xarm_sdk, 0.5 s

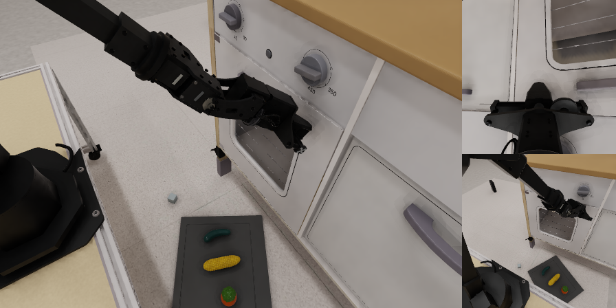R 396 -130 458, 79 -26 -56, 32 95 0, 0. Camera 151 -314 742, 35 54 -76, 84 -54 0
arm.set_servo_cartesian([395.9, -130.1, 458.3, 179.5, 56.3, 160.9])
arm.set_gripper_position(0)

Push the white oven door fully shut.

arm.set_servo_cartesian([371.6, -120.9, 461.9, 179.9, 53.4, 161.5])
arm.set_gripper_position(623)
